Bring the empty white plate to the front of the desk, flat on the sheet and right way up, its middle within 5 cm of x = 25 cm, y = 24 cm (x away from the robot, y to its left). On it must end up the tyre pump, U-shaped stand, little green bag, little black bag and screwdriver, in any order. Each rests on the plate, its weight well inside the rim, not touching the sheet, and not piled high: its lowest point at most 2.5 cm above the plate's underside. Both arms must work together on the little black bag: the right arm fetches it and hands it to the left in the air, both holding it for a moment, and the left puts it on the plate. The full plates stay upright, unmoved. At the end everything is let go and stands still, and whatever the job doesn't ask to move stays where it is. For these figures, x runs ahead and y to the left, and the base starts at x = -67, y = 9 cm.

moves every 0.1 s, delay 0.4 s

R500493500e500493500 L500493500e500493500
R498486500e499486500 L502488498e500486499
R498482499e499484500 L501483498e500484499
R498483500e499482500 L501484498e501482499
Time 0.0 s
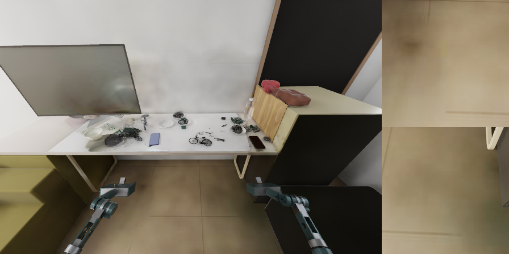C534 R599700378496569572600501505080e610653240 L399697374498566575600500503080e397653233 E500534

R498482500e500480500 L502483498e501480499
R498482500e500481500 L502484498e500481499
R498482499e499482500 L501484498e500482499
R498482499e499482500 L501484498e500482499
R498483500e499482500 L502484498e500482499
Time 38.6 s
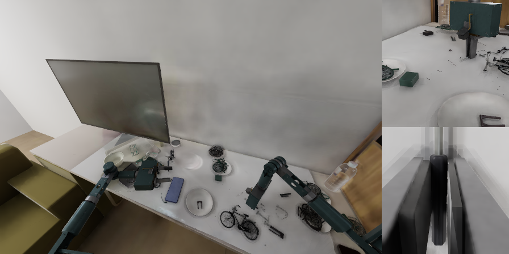C533 R582686339500600499573501568006e636629276 L473643358600500502502500400062e395640272 E500534

R499486500
R497472500
R488458503501499500495
R481449504501498500495
R462464507501489501495
R446482509501481501495
R439492507500479500495
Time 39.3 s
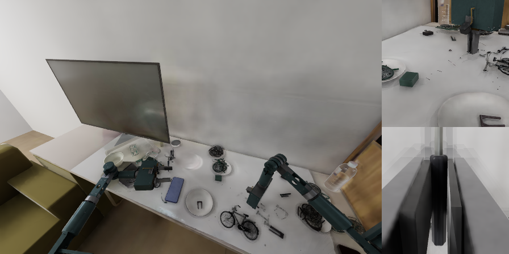C533 R581679338501600498573501568006e635628278 L473643358600500501501500400062e395640272 E500534

R438496507500480500495
R437498507500480500495
R438498507500480500495
R438498506500481501495
R438499506500481501495
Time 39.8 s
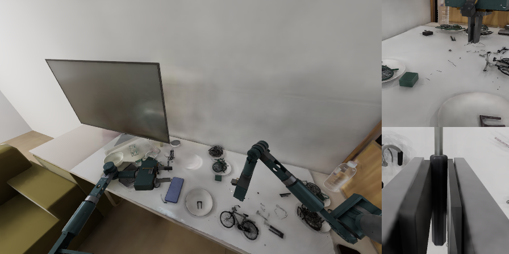C533 R558666341500600499553501585006e619625292 L473643358600500502502500400062e395640272 E500534

R441506506500480500495
R443513505500480500495
R457515503500485500495
R470515502500489500495
R485509501500494500495
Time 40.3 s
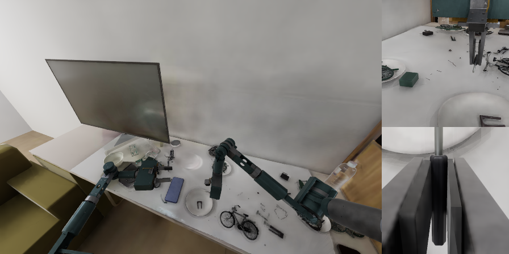C533 R526667345499600499520501598006e596619302 L473643358600500502502500400062e395640272 E500534

R496502500
hold
hold
R499510501500501499495
R498520502
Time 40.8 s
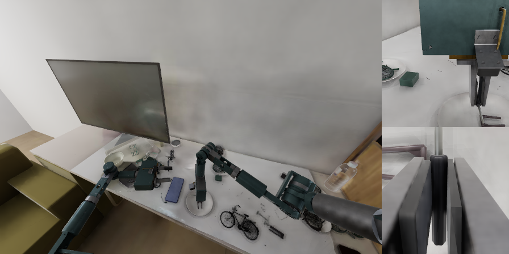C533 R510674346500600499499501600006e582615303 L473643358600500502502500400062e395640272 E500534

R499522501
R500522499
R500513499500500500514
R500504499500500500511
R500500500500500500505
hold
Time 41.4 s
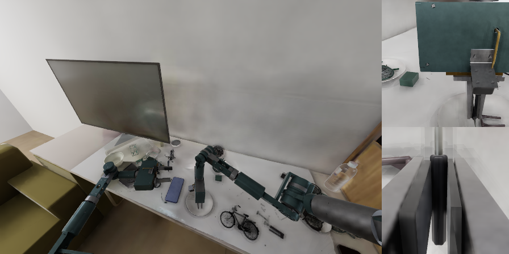C533 R509681347500600500500500600006e581616302 L473643358600500502502500400062e395640272 E500534

hold
hold
R500483500
R501467500
R518460506500502500540
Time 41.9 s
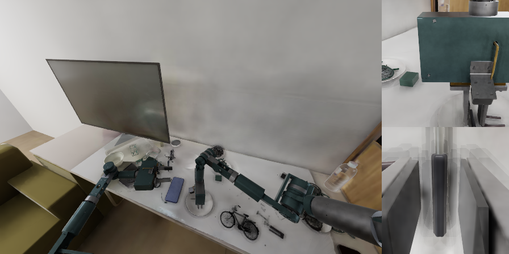C533 R509683347500600499500501600016e581617302 L473643358600500502502500400062e395640272 E500534

R535457511500505500540
R552475516501508500523
R562493518501509500500
R568501517500509500500
R567501517500509500500
R567500517500510500500
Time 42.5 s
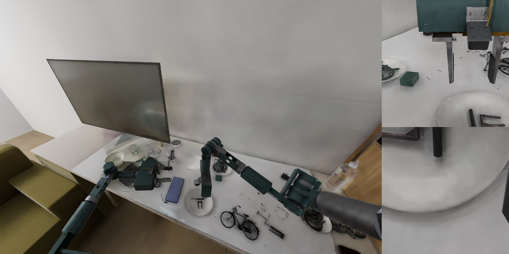C533 R519667349500600499503501600057e589614305 L473643358600500502502500400062e395640272 E500534

R567500517500510500500
R568500517500509500500
R568501516500509499500
R568501516500510499500
R567500516500509500500
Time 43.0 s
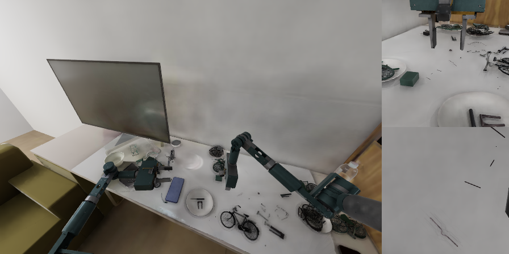C533 R553666358500600499521501598059e613615303 L473643358600500502502500400062e395640272 E500534

R567499517500509500500
R567500517500510500500e524494490
R567500516500510500500e521494492
R567500515500509500500
R567500516500509500500
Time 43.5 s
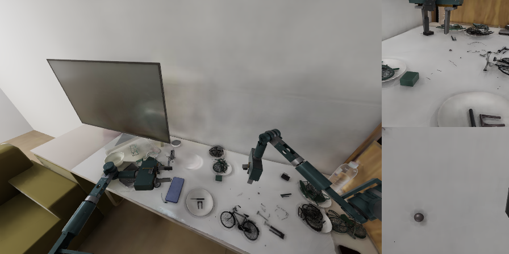C533 R587666367500600500536500593059e632613299 L473643358600500502502500400062e395640272 E500534

R566500516500510500500
R564507516500510500500
R562515515500510500500
R547519511500508500500
R533519508500506500500
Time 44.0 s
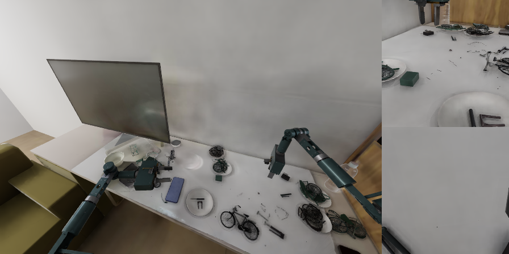C533 R622667376500600499551501586059e643608296 L473643358600500502502500400062e395640272 E500534

R517511503
R503502501
hold
hold
hold
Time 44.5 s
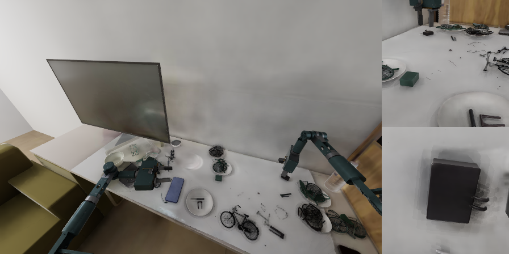C533 R647675382500600499563500578059e645603297 L473643358600500502502500400062e395640272 E500534

hold
R507505498500505500500
R514511496500510500500
R512515496500508500500
R507518497500505500500
R503518499
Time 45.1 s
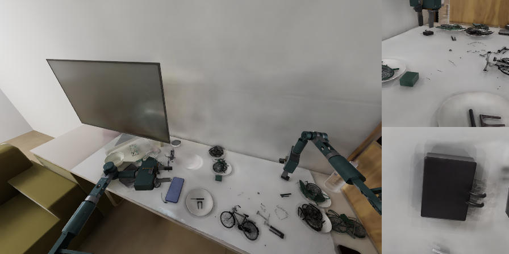C533 R648675383500600500564500577059e645603298 L473643358600500502502500400062e395640272 E500534

R501517499
R499510499499500500460
R499504499499500500460
R500501500500500500461
R500500500500500500462
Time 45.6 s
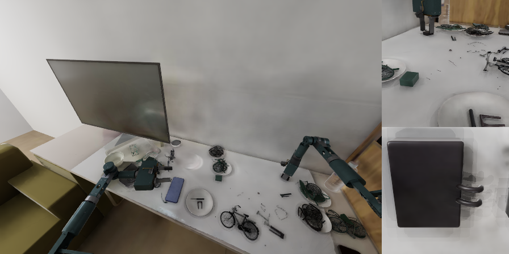C533 R652683382500600500572500570059e645605297 L473643358600500502502500400062e395640272 E500534

R500500500500500500462
hold
R500486500
R499471500
R490455499497504509490
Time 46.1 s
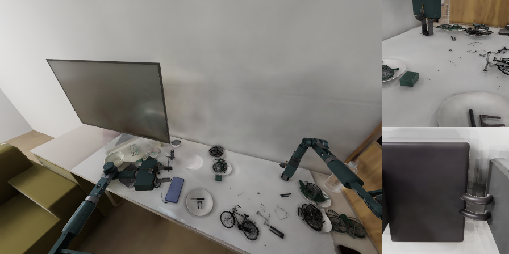C533 R652685382500600500572500570039e644605298 L473643358600500502502500400062e395640272 E500534

R481445496493507518490
R471444496492509522490
R463448494491510524490
R452464491491511524490
R443477490491510524490
R440489486491509523490 L516500500
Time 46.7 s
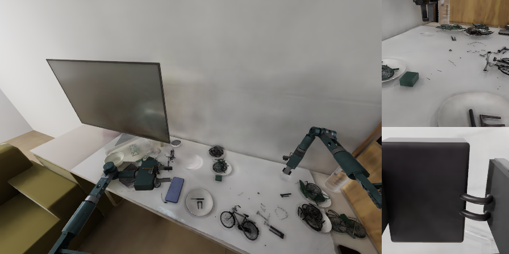C533 R646666380483598492574518564039e645600301 L473643358600500502502500400062e395640272 E500534

R439493486491509523490 L532500500
R438496484491509523490 L548498499
R438495485491509522490 L558497499
R438495485491509522490 L562497498
R438494485491509523490e463542482 L561497498e520494511
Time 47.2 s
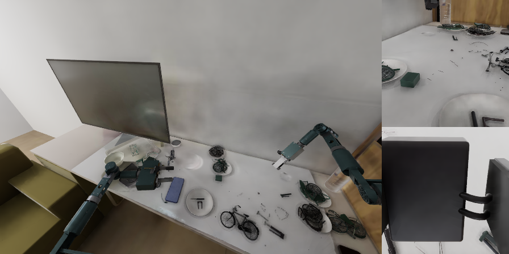C533 R618651374440578484567561543039e640601303 L478643358600500502502501400062e397640272 E500534

R438495484490508523490e457542479 L561497499e517492515
R437495485490509523490 L561498498
R438494485491509523490 L561497499500501500500
R438494484491509523490 L562496498e526484520
R447495486492507519490 L551496499e517484520
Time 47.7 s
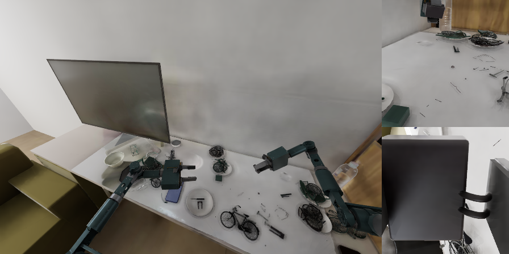C533 R585647366411544486541589521039e626621294 L508643359600500502502500400062e410639276 E500534

R456496488493506516490 L540499499
R477497494496503509490 L521499499
R493500497 L507498499
hold
Le497499503
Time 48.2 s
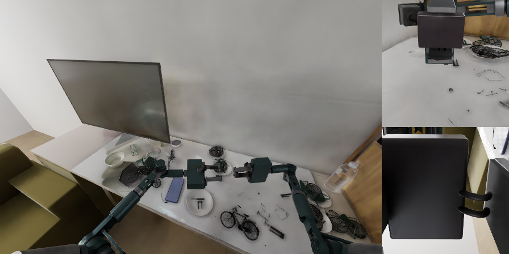C533 R555644359400505497505600502039e603637281 L537642358600500501501500400063e421633284 E500534

Le496499503
hold
hold
hold
L507501500
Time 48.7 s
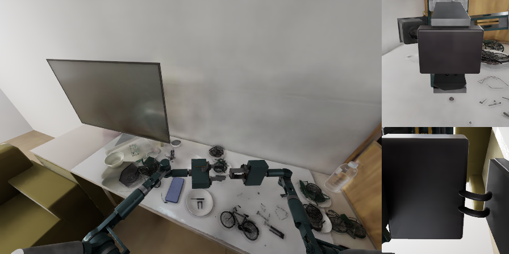C533 R551644357400500498500600499039e598639278 L541641358600500501501500400063e424631285 E500534

L516501499
L521501499
L522501498e504488515
L521501498e501487517
L518504498
L511501499500500500460
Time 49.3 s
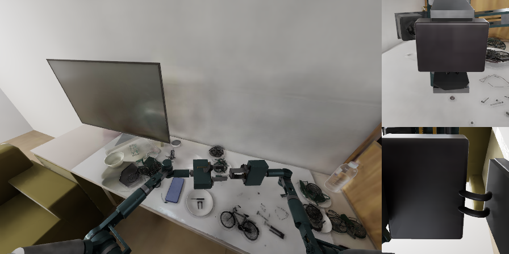C533 R551644357400500498500600499039e598639278 L545643358600500501501500400063e426629287 E500534

L505498500500500500460
L501499500500500500460e494496508
L500499500500500500461e494496507
L500500500500501501461
L500500500500500500461
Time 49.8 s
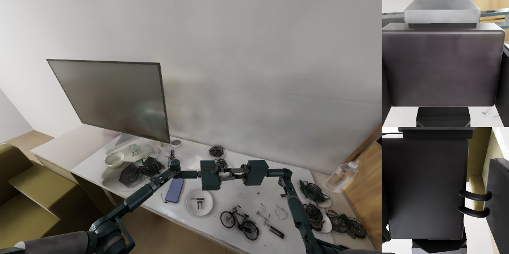C533 R551644357400500498500600499039e598639278 L553644358600500501501500400041e429624292 E500534

hold
hold
hold
hold
R500500500500501500520
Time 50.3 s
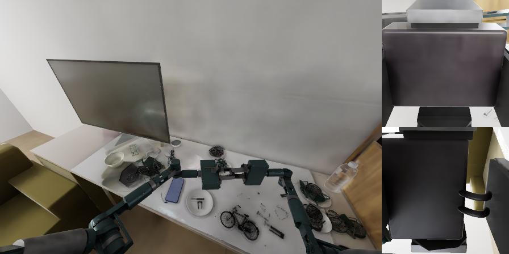C533 R551643358400499498499600500039e598639278 L553643358600501501501500400040e427623293 E500534

R500500500500500500520
R500499500500500500516
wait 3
R514500500
R529501499
R536508489505496490482 L485500500
R536513479510491480482 L470501499e467510501
R532518470513488473494 L462512495500500514490e438505512
